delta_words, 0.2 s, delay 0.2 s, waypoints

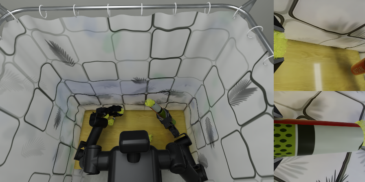R 193 1220 544, -50 -6 87, 77 -49 41, 66. L -146 1235 553, 60 73 31, 12 31 -94, 47. Camera 1436, -1 85 52, 100 1 0

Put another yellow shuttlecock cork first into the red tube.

R right 0 tipaway 0 close 42 L right 25 up 62 near 4 tipnear 4 tipright 17 close 20
